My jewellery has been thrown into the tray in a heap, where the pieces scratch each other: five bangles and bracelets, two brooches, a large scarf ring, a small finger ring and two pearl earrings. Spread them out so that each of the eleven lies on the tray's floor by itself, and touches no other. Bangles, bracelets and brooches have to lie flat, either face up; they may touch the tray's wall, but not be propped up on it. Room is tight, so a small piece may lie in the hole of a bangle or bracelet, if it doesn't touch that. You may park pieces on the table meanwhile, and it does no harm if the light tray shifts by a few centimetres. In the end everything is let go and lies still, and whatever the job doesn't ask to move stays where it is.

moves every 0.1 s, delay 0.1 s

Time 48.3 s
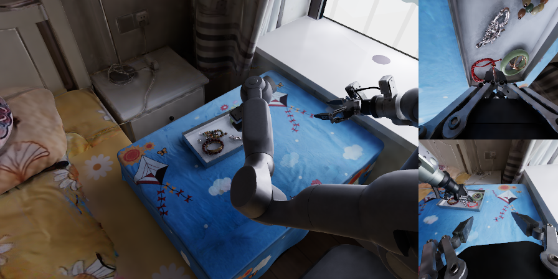C548 R593682451439558554566500575089e728644396 L539721467507591540440472575005e527655346

L500508501
L500507502
L500507502
L500505502
L500502501
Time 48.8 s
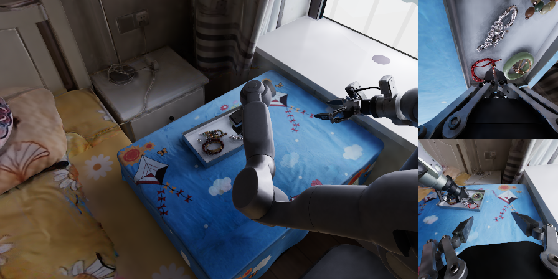C548 R593682451439558554566500575089e728644396 L539725467507591540440472575005e528656346

hold
L500499502
L500499502
L500498502
hold
Le504503500
Le504503499
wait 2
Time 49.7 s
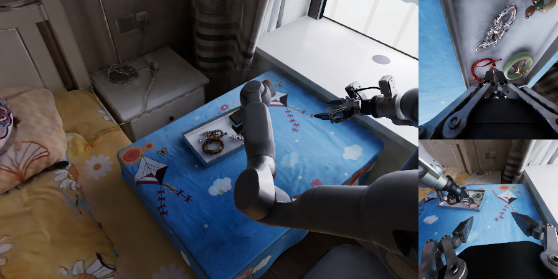C548 R593682451439558554566500575089e728644396 L539725468508591540440472575005e529656346

hold
hold
hold
hold
hold
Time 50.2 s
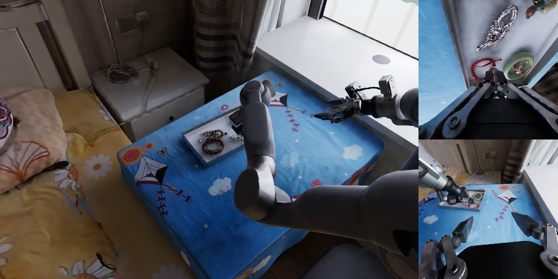C548 R593682451439558554566500575089e728644396 L539725468508591540440472575005e529656346

hold
L500500500500501500514
L500500500500501500510
L499500500500500500507
hold
hold
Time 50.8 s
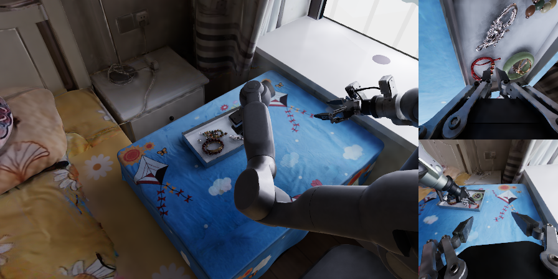C548 R593682451439558554566500575089e728644396 L539725468508591540440472575014e529656346

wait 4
L500490498
L499480495
L495474493500503503500
L493474491498507505500
L493483491496511507500
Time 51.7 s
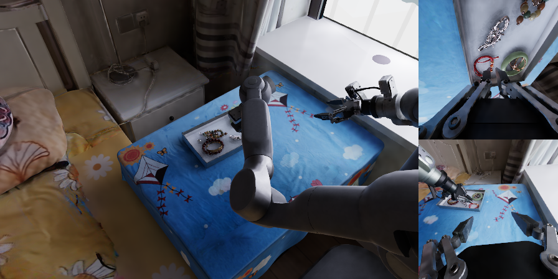C548 R593682451439558554566500575089e728644396 L538719464508592538443473577014e526654345

L492489494495514509500
L493496492494515510500
L491497492494515511500
L491499492493515510500e485473511
L491499492493514510500e485470512
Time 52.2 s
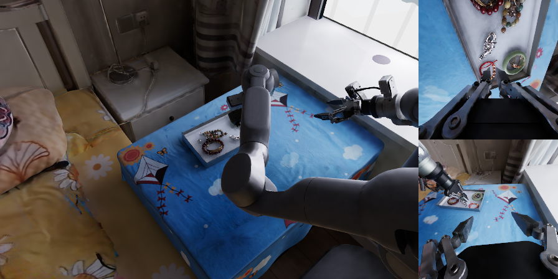C548 R593682451439558554566500575089e728644396 L535716460502596528468474591014e520646348

L486498492494514512500
L490499491494515511500
L492500492494514509500
L494499494495511508500e494479510
L495499496496509507500e494479509
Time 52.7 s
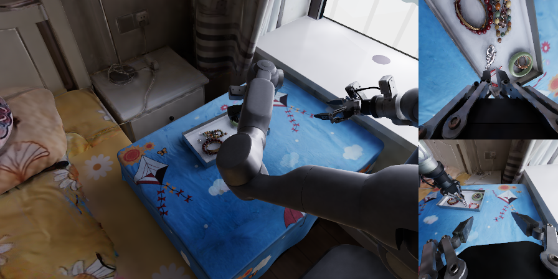C548 R593682451439558554566500575089e728644396 L531716455491598518495482598014e516636353

L493499496496510507500
L494500495496510507500
L495500495496510507500
L498499498497506504500e498489505
Le498491504
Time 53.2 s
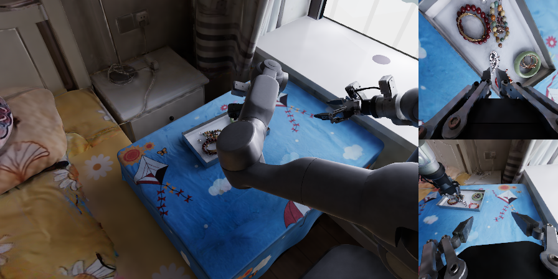C548 R593682451439558554566500575089e728644396 L528716452483598513512489599014e515630356

L499498502
hold
hold
hold
L498502501501500500486
L497504501500500500486
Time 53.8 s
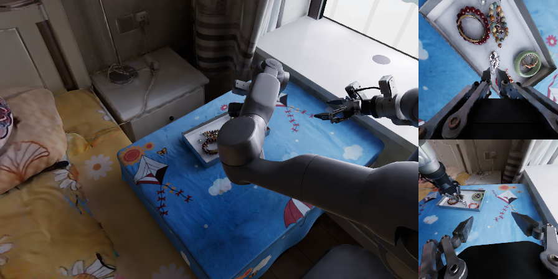C548 R593682451439558554566500575089e728644396 L528716452482598513513490599011e515628357

L496504500500500500492
L496506500
L496506501
L496506500e499496502
L497506500e500496502
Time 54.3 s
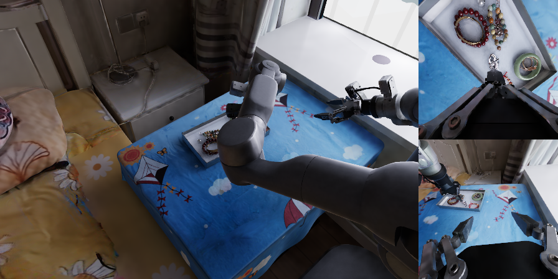C548 R593682451439558554566500575089e728644396 L526718453482598513513489599000e515628357

L495505500
L496504500
L498506499
L499508499
L500507498
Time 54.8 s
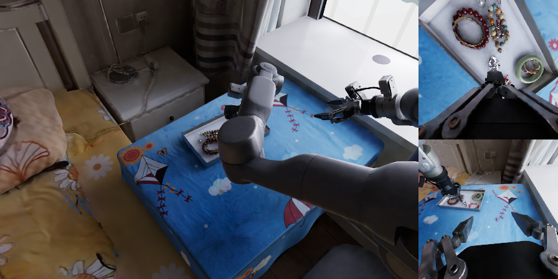C548 R593682451439558554566500575089e728644396 L525720453482597513513489599000e515628357

L500506497
L500507496
L500507496
L500507496
L500507496
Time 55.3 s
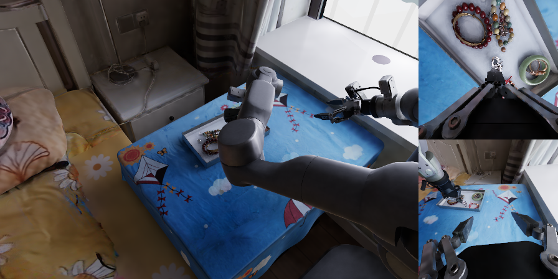C548 R593682451439558554566500575089e728644396 L524723452482597513513489599000e515629357

L500507496
L500500500
hold
L500500499
hold
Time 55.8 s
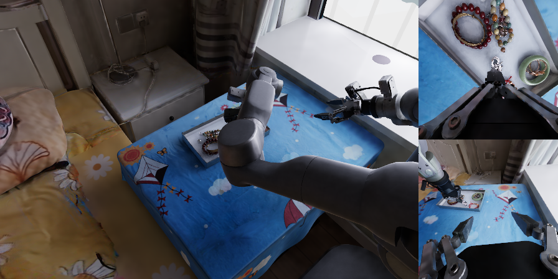C548 R593682451439558554566500575089e728644396 L524723452482597513513489598000e515628356

hold
L493484500500499500518
L486467500500497500518
L473471505501492500515
L469486507501490500505
L470498502500489500500
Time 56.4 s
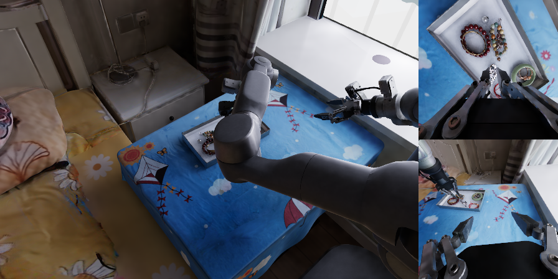C548 R593682451439558554566500575089e728644396 L518714453481597512507489599016e513625356

L483499501500493500500
L487498502500495500500
L487499502500495500500
L484498502500494500500
L487499502500495500500
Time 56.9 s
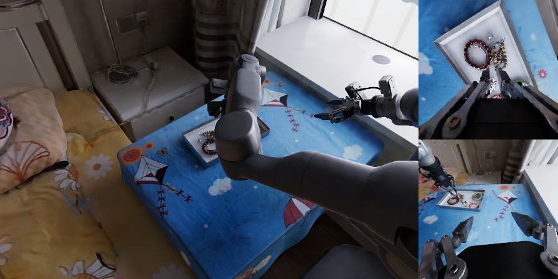C548 R593682451439558554566500575089e728644396 L508714453479597509495489599016e513624357

L491499502500496499500
L492499501500497499500
L491498502501497500500
L492498502
L493499502500497500500
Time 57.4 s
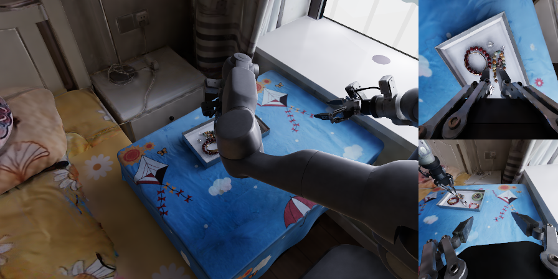C548 R593682451439558554566500575089e728644396 L504714454479597508489489599016e514624358

L495499502
L498499501
Le500504498
hold
hold
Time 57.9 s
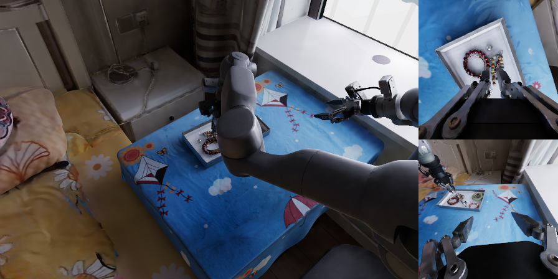C548 R593682451439558554566500575089e728644396 L502714455479597508487489599016e515624359

hold
hold
hold
L499503500
L497505501500501500500
L496506501
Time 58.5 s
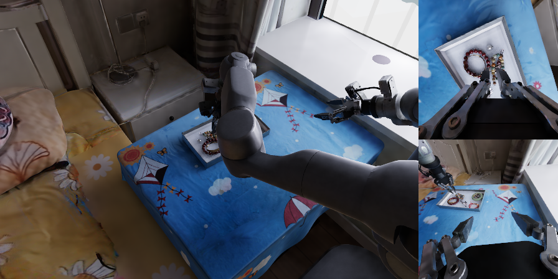C548 R593682451439558554566500575089e728644396 L502715454479598508487490599016e515625359

L496506501
L497507501501501500500
L497507501
L497507500
L497507501
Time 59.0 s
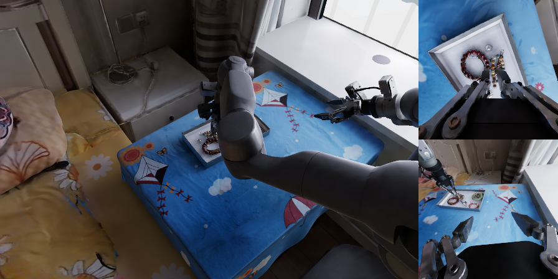C548 R593682451439558554566500575089e728644396 L501718455480598509489489599016e516626359

L498508501
L499508501
L499508500
L499508500
L499505500
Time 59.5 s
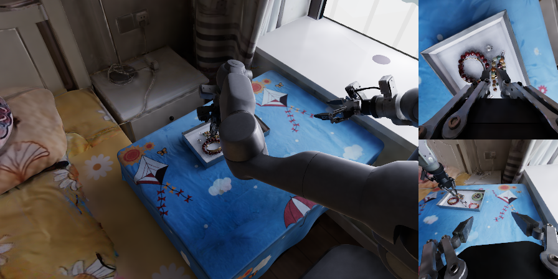C548 R593682451439558554566500575089e728644396 L500721455480598509489489599016e517627360

L499502500
hold
hold
L499500501500500500483
L499500500500500500483
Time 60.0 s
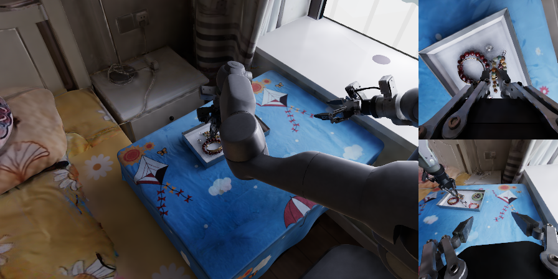C548 R593682451439558554566500575089e728644396 L500722455480598509489489599014e517627360

L500500500500500500489
L500500500500500500493
L500500500500500500493
L500500500500500500493
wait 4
L500494500
L500489500
L500482501
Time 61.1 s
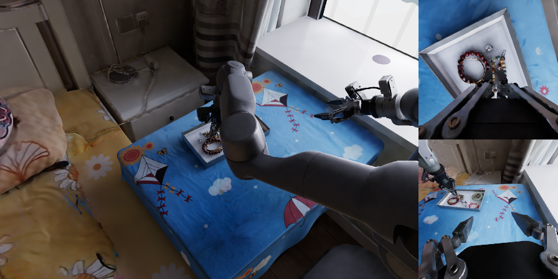C548 R593682451439558554566500575089e728644396 L500721455480598508489489599008e517627360

L500478501
L500484502
L500493502
hold
hold
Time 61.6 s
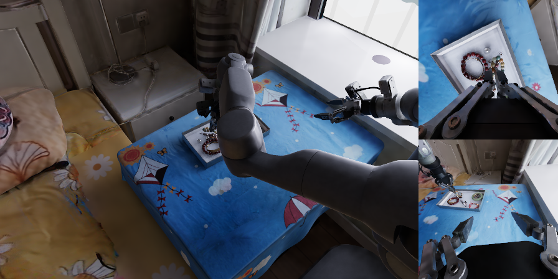C548 R593682451439558554566500575089e728644396 L500715455479597509489489599008e515625359

hold
L505500505503506497493
L508500511506511493493
L509501513507513491493
L509501514507513492493
L509502514507513492493e501512493
L508503513507512492493e503514495
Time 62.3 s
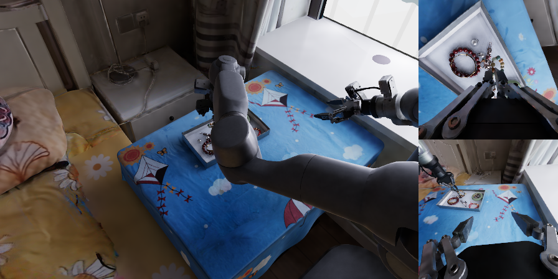C548 R593682451439558554566500575089e728644396 L505715461494598521508479597008e513626356

L507509511506509492493
L505512509504506495493
L503512507502504497493
L503507504501502498493
L499507501e506508502
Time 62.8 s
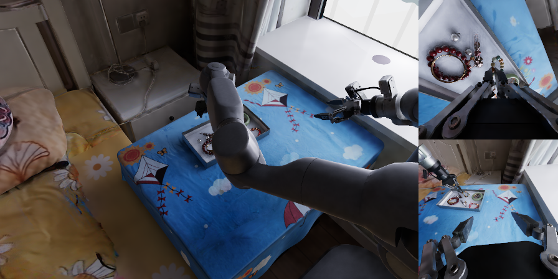C548 R593682451439558554566500575089e728644396 L508718466507595529518470594008e515630356

L499508500e506509501
L503510500
L501509500
L500508501
L500508500
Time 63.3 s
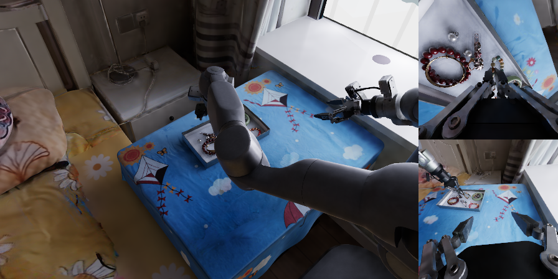C548 R593682451439558554566500575089e728644396 L508722466508595529518470594008e517633356

L501506500
L500504499
hold
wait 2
L500501500500501500514
L500501500500500500510
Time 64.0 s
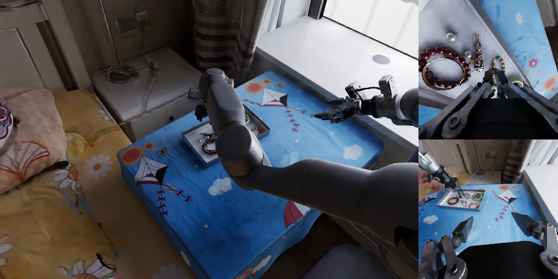C548 R593682451439558554566500575089e728644396 L508723466508595529518470594008e518633357

L500501500500500500508
hold
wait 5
L500490498
L500480496
L498475488497497502500
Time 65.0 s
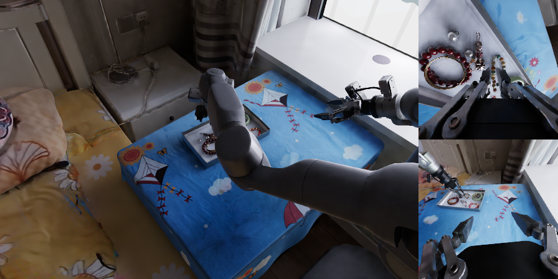C548 R593682451439558554566500575089e728644396 L508722465508596528519471594016e517633356

L498474482495494504500
L501483478492492505500
L502491476489491506500
L501496475488490506500
L500497475488489506500
